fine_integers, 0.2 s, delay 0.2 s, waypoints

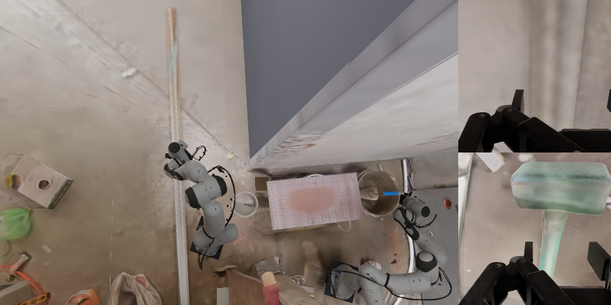R 664 -736 52, 35 11 -93, -59 80 -13, 63. L 397 862 80, -1 -1 -100, -39 92 0, 89. Camera 94 665 2283, 20 -6 -98, 31 -94 12
66404,-73558,5161,-8937,26220,-152,6343,39738,86172,7990,6289,-30709,85,8880

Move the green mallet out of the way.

68469,-73837,1191,-8653,26359,-389,6390,39709,86196,8006,6245,-30766,69,8869
